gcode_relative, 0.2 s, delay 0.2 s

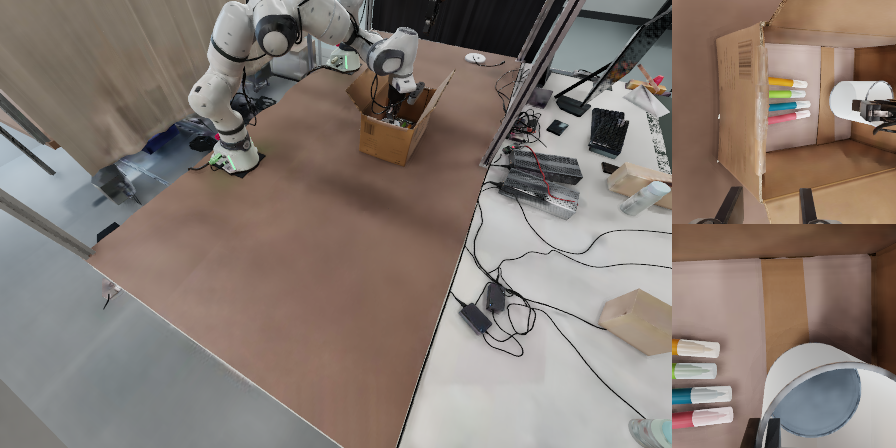R 540 -99 134, 1 0 -100, 0 -100 0, 7. L 525 222 385, 1 -53 -85, 2 -85 53, 34. Camera 846 -1152 849, -29 50 -82, 87 49 -1

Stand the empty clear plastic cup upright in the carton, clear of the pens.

T1 G91 G1 X-0.4 Y0.1 Z-5.9 A0.0 B0.0 C0.0 S0.2
T2 G91 G1 X0.0 Y0.0 Z0.0 A0.0 B0.0 C0.0 S34.7
